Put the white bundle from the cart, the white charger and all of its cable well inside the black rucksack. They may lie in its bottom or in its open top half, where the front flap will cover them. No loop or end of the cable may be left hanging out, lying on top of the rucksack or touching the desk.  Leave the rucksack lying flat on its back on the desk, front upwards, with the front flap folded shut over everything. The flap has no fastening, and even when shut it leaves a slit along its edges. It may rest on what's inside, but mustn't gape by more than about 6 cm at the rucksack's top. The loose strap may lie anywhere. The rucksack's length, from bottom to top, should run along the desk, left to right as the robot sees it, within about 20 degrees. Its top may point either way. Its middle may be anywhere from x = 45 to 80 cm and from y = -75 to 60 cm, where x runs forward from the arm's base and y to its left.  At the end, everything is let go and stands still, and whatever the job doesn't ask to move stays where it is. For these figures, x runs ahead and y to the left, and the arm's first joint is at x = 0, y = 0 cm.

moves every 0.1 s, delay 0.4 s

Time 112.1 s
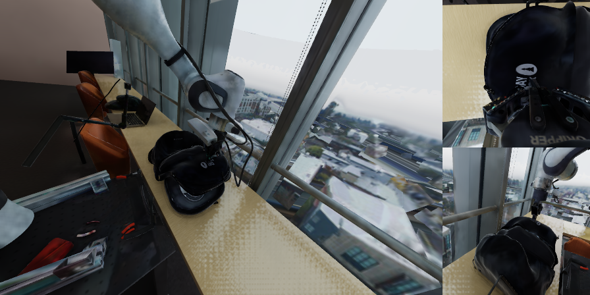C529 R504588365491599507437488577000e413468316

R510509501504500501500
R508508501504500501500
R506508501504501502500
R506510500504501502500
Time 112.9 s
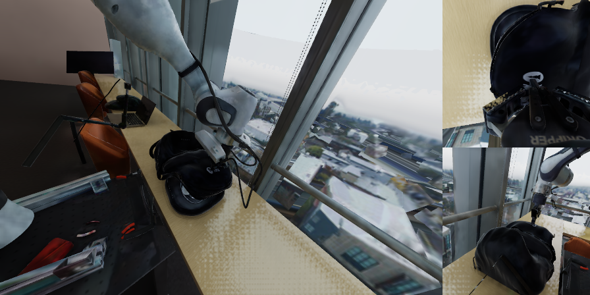C529 R510594361487598513438481576000e420472315

R503507502
R502506503
R502505503
R501505503
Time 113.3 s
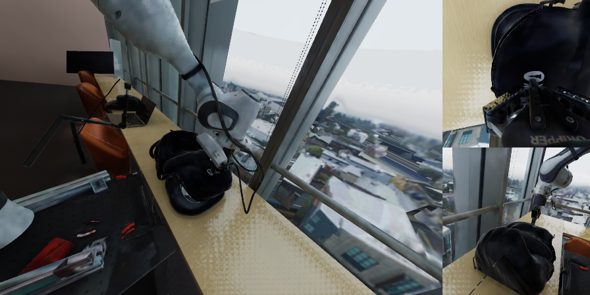C529 R511596360486598515438479575000e421473315

R501505503
R500504502
R500504502
R499503502
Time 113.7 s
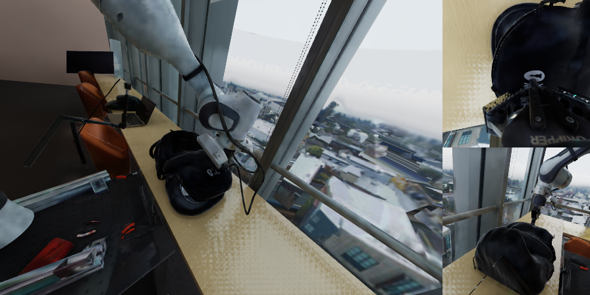C529 R512596360486598516438479575000e422474315

R499503502
R499503502
R499503502
R499503501
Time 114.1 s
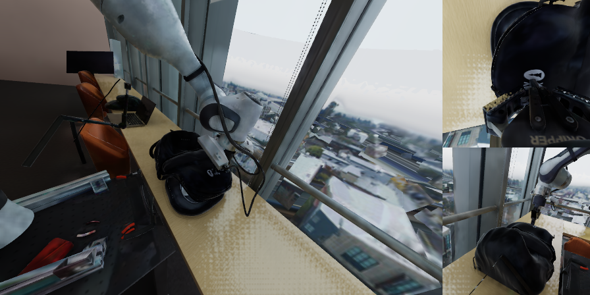C529 R512596360485597517438478575000e422474314

R499503501
R499503501
R499503501
R499503501
R499503501
R500506500
R501508499
R502510498
R503513497501500500500
R503515496
R504517496
R504517496
R503517496
R503517496
R502516496
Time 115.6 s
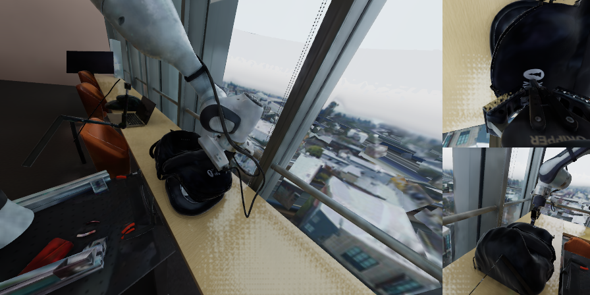C529 R512597360485597519438476575000e423475314

R501516496
R501516496
R501516496
R501516496
